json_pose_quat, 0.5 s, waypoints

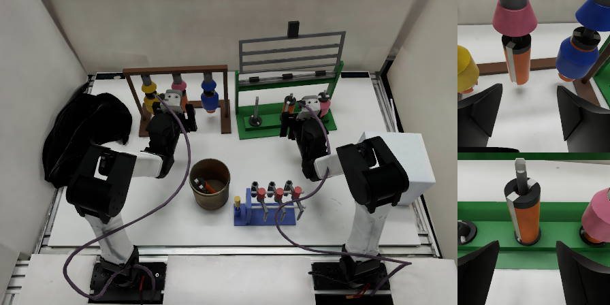R 481 -185 94, 98 12 -16, 13 -99 -1, 68. L 482 179 137, 98 -14 -11, -13 -99 4, 69. Camera -178 14 954, 52 1 -85, 0 -100 -2
{"right": {"position": [0.481, -0.185, 0.094], "rotation": [0.044, -0.759, -0.045, -0.648], "gripper": 0.068}, "left": {"position": [0.482, 0.179, 0.137], "rotation": [0.060, 0.743, -0.036, 0.665], "gripper": 0.069}}

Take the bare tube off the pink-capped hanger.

{"left": {"position": [0.500, 0.188, 0.117], "rotation": [0.028, 0.744, -0.030, 0.667], "gripper": 0.068}}
